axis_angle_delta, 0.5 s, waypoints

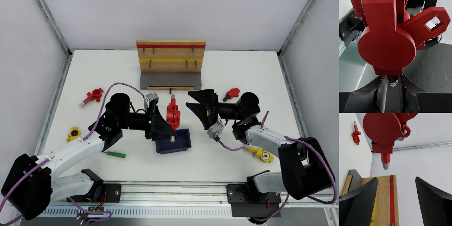R 269 -55 250, 3 100 5, 8 -5 100, 61. L 141 8 252, -2 -99 -13, 12 -13 98, 17. Camera -174 16 938, 50 0 -87, 1 -100 0

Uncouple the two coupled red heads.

right position: 0.3 0.0 0.9; rotation: 0.25 -0.94 0.23 2.2; gripper: 6.0
left position: -0.1 0.0 1.4; rotation: -0.60 -0.77 -0.23 4.4; gripper: 0.0
